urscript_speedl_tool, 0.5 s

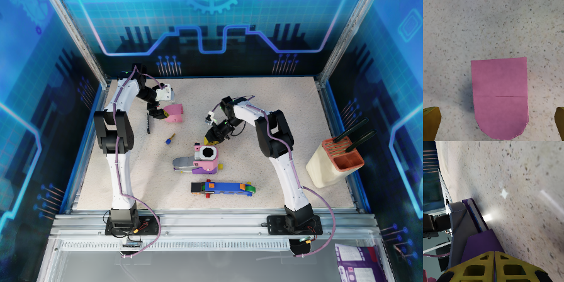R -35 907 505, -76 50 -42, 46 86 21, 0. L -212 847 668, 54 82 17, -1 21 -98, 92. Camera 951, -1 87 49, 100 2 0

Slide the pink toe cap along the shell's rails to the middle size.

speedl(in_tool([0.000, 0.000, 0.000, 0.00, 0.00, 0.00]), a=5) # right
rq_move(255) # right
speedl(in_tool([-0.014, -0.001, 0.023, -0.05, 0.00, -0.03]), a=5) # left
rq_move(0) # left
